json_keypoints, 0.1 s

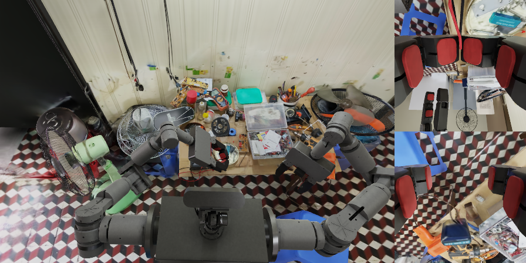R 306 -420 158, 0 2 -100, 65 76 2, 106. L 421 -107 119, 1 -66 -76, 100 -3 4, 2. Camera -133 34 1333, 52 2 -85, 3 -100 -1
{"right": {"points": [306.0, -422.7, 277.7, 265.3, -467.7, 156.5, 347.7, -372.4, 159.0]}, "left": {"points": [419.7, -27.9, 209.6, 431.9, -106.9, 119.4, 410.3, -106.2, 118.5]}}

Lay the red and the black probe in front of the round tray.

{"right": {"points": [304.0, -422.7, 276.7, 263.4, -467.7, 155.5, 345.7, -372.3, 158.0]}, "left": {"points": [419.6, -39.6, 204.0, 430.9, -119.4, 114.5, 411.0, -118.7, 113.6]}}
